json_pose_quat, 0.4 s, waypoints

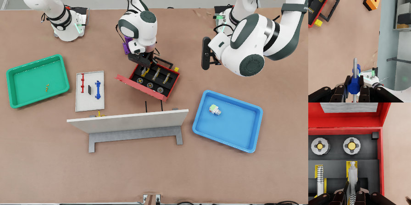R 283 -28 40, 15 -9 -98, -44 -90 2, 16. L 317 295 295, -71 -4 -70, -70 -4 71, 21. Camera 850 35 1043, -33 -1 -94, 0 100 -1
{"right": {"position": [0.283, -0.028, 0.040], "rotation": [0.028, 0.970, -0.225, 0.083], "gripper": 0.016}, "left": {"position": [0.317, 0.295, 0.295], "rotation": [0.279, 0.673, -0.632, -0.264], "gripper": 0.021}}

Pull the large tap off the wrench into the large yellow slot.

{"right": {"position": [0.279, -0.020, 0.022], "rotation": [0.010, 0.972, -0.232, 0.041], "gripper": 0.000}, "left": {"gripper": 0.000}}
